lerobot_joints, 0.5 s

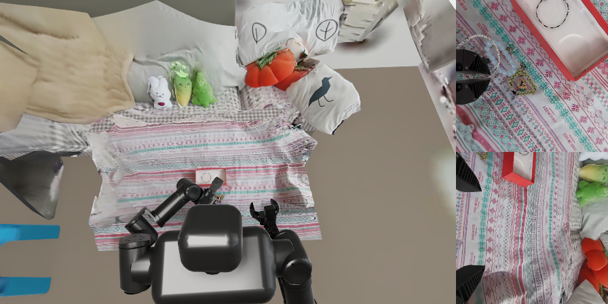R joints 47 -10 2 -117 -5 9 3, 277 -230 165, 83 12 -54, 14 -99 -1, 94. L joints -23 19 -52 -91 74 77 50, 290 42 85, 9 -7 -99, -62 -79 0, 5. Camera 17 -37 1486, 38 -2 -92, -5 -100 0
{"right_j1.pos": 46.6, "right_j2.pos": -10.4, "right_j3.pos": 1.8, "right_j4.pos": -116.6, "right_j5.pos": -5.2, "right_j6.pos": 8.6, "right_j7.pos": 2.7, "right_grip.pos": 100, "left_j1.pos": -23.3, "left_j2.pos": 19.2, "left_j3.pos": -51.9, "left_j4.pos": -90.5, "left_j5.pos": 74.5, "left_j6.pos": 77.0, "left_j7.pos": 49.5, "left_grip.pos": 6}

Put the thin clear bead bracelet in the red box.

{"right_j1.pos": 46.6, "right_j2.pos": -10.4, "right_j3.pos": 1.8, "right_j4.pos": -116.6, "right_j5.pos": -5.2, "right_j6.pos": 8.6, "right_j7.pos": 2.7, "right_grip.pos": 100, "left_j1.pos": -32.3, "left_j2.pos": 18.5, "left_j3.pos": -50.7, "left_j4.pos": -81.5, "left_j5.pos": 74.2, "left_j6.pos": 69.3, "left_j7.pos": 44.3, "left_grip.pos": 0}
